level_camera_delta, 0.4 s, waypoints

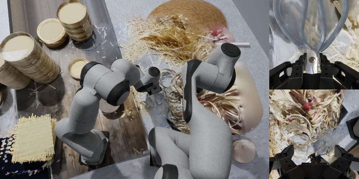R 339 838 314, 1 100 -1, -43 -1 -90, 85. L 114 1223 407, 0 100 0, -93 0 -37, 26. Camera 1541, 0 95 32, 100 0 0

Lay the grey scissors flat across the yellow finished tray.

R500500500500500500500 L492354502500497500474
